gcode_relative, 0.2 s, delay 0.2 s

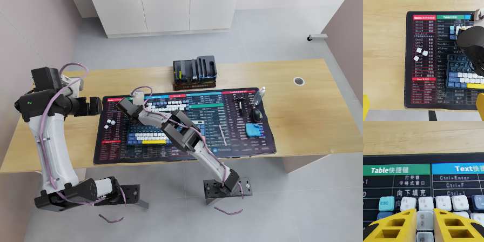R 446 145 34, 76 0 -65, 0 -100 0, 15. L 272 298 321, 49 3 -87, 2 -100 -2, 94. Camera -123 -48 936, 45 -1 -89, -6 -100 -1

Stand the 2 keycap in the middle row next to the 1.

T1 G91 G1 X0.4 Y-0.1 Z-4.4 A-0.2 B0.5 C-0.1 S11.6
T2 G91 G1 X0.0 Y0.0 Z0.0 A0.0 B0.0 C0.0 S94.4
